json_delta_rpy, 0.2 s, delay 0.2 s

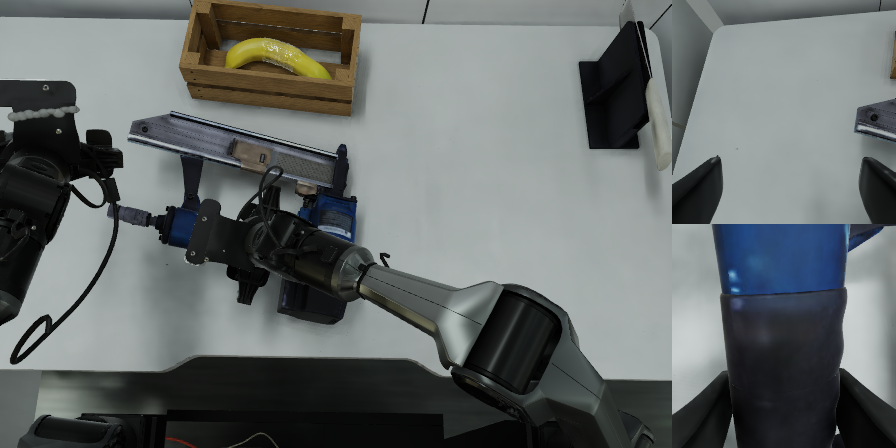R 269 139 75, 26 32 -91, 96 -21 19, 53. L 337 344 256, 60 29 -75, 15 -96 -25, 77. Camera 35 17 920, 30 0 -95, 2 -100 1

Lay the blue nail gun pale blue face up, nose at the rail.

{"right": {"position": {"x": 3.5, "y": -17.9, "z": 32.2}, "rotation": {"roll": 6.5, "pitch": -1.5, "yaw": -3.3}, "grip": 0.13}, "left": {"position": {"x": -7.2, "y": 0.9, "z": 13.6}, "rotation": {"roll": 3.0, "pitch": -6.7, "yaw": -3.5}, "grip": 0.78}}
